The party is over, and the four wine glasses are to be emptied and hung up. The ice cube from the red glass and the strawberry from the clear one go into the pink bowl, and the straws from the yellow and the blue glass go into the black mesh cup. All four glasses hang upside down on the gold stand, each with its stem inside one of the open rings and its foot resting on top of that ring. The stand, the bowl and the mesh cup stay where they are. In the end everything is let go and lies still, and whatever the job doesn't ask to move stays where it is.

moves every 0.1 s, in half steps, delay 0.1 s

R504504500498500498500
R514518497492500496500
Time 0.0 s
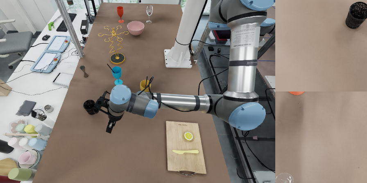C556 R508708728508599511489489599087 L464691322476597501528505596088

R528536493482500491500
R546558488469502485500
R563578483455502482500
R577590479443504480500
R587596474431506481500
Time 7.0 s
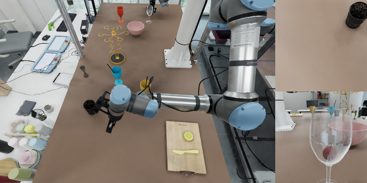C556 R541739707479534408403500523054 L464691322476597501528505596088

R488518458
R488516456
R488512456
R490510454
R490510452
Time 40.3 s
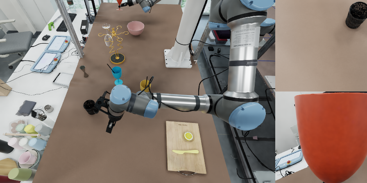C556 R444709699406535505520540590014 L464691322476597501528505596088

R504418500472510501490
R502454500484506501490
R502476500492502500490
R502488500
R500494500
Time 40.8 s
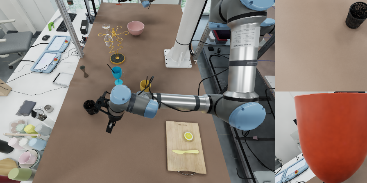C556 R445697699406535505524552582014 L464691322476597501528505596088

hold
hold
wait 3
R500504494498502498490
R499512480494502496490
R498526456486506491490
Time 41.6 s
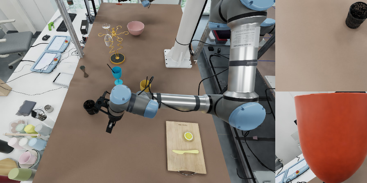C556 R445696699406535505524553581014 L464691322476597501528505596088

R497540424477508485490
R497554394469512477490
R504568364461516472490
R513578337452520466490
R524584313448526462490
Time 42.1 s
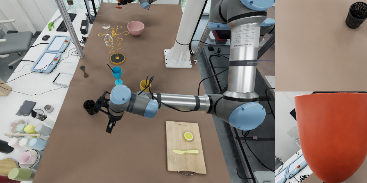C556 R445702687410543504532561573014 L464691322476597501528505596088

R539586294444530458490
R555584279444536454490
R572578271444542452490
R590570268446546452490
R606560269450550452490
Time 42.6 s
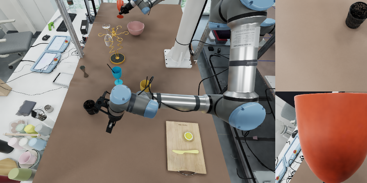C556 R450714657422562502556568547014 L464691322476597501528505596088

R618550277454552454490
R627538288460554456490
R632526304466552459490
R630514322470550463490
R623504345477546467490
